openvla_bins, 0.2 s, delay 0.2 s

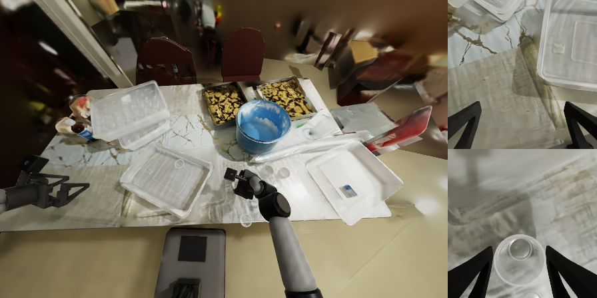R 62 162 569, -42 27 87, 34 -84 43, 55. L -521 117 438, 17 -7 98, 96 24 -15, 89. Base. Camera 621, -2 -45 -89

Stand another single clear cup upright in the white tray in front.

127 127 128 128 128 128 128 128 128 128 128 128 128 255 128 128 128
